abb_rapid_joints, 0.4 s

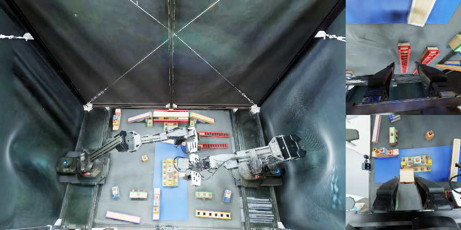R joints 7 -12 31 2 35 9, -65 -69 189, -10 58 -81, 99 0 -13, 31. L joints 15 51 -42 -5 57 -168, 143 -177 57, 3 -41 -91, 100 6 0, 53. Camera -248 -11 1233, 45 0 -89, 1 -100 1
T_ROB_R: MoveAbsJ [7.5,-12.4,30.6,2.4,34.8,9.4], vmax, fine, tool0;
T_ROB_R: g_MoveTo 31.1;
T_ROB_L: MoveAbsJ [14.6,51.1,-42.3,-4.6,57.0,-168.0], vmax, fine, tool0;
T_ROB_L: g_MoveTo 52.5;

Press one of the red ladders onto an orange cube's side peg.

T_ROB_R: g_MoveTo 0.0;
T_ROB_L: MoveAbsJ [14.4,56.6,-47.5,-4.6,56.6,-168.2], vmax, fine, tool0;
T_ROB_L: g_MoveTo 53.4;
